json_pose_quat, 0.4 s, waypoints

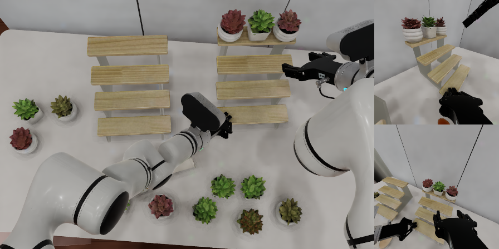R 516 -271 232, 64 27 -72, 41 -91 1, 63. L 453 -124 55, 55 -54 -64, -70 -71 -1, 6. Camera 150 -3 850, 34 -2 -94, -1 -100 2
{"right": {"position": [0.516, -0.271, 0.232], "rotation": [0.072, -0.907, -0.194, -0.366], "gripper": 0.063}, "left": {"position": [0.453, -0.124, 0.055], "rotation": [0.160, 0.837, -0.346, 0.393], "gripper": 0.006}}

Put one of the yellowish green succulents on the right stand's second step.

{"right": {"position": [0.411, -0.293, 0.189], "rotation": [0.156, -0.843, -0.397, -0.329], "gripper": 0.064}, "left": {"position": [0.448, -0.121, 0.049], "rotation": [0.157, 0.841, -0.347, 0.384], "gripper": 0.007}}
